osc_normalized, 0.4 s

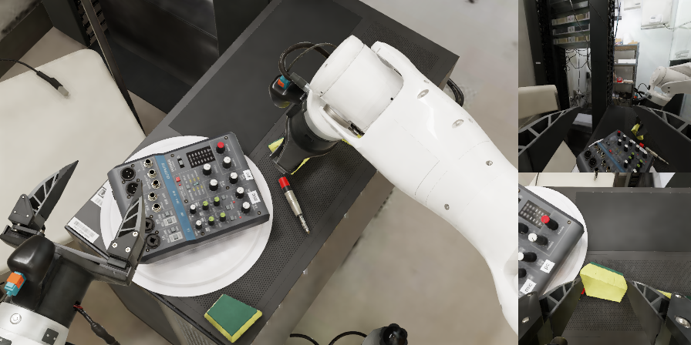R 538 -132 44, 25 22 -94, 67 -74 1, 55. L 436 123 250, 85 -52 0, -52 -85 6, 79. Camera 111 16 902, 42 -9 -90, -21 -98 0

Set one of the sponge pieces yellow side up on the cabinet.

[0.003, 0.000, -0.074, -0.043, 0.048, 0.079, -0.94, 0.000, 0.000, 0.000, 0.000, 0.000, 0.000, -1.00]
